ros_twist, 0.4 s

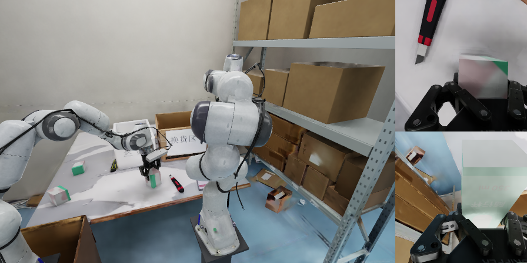R 363 -604 463, 46 -18 -87, 36 93 -1, 61. L 402 -144 57, -16 -10 -98, -54 84 0, 69. Camera -607 -98 808, 86 -29 -41, -32 -95 0

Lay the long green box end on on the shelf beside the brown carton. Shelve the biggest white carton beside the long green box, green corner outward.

right_twist: {linear: {x: -0.057, y: -0.097, z: 0.047}, angular: {x: 0.01, y: 0.01, z: -0.29}}
right_gripper: {position: 0.060}
left_twist: {linear: {x: 0.000, y: 0.000, z: 0.001}, angular: {x: 0.00, y: 0.00, z: 0.00}}
left_gripper: {position: 0.029}
